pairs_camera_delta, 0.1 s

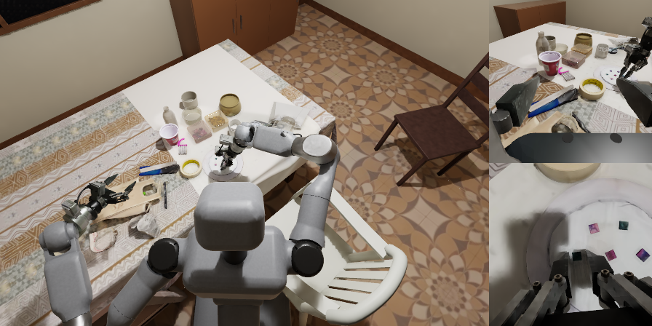R -117 22 1341, -41 50 76, -2 -84 53, 21. L -471 61 1036, 40 -60 69, 91 32 -26, 88. Camera 1168, -1 -53 -85

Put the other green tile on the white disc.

R: position x=+1 y=+2 z=+0 rotation rx=+0.0 ry=+0.0 rz=+0.0 grip=+5
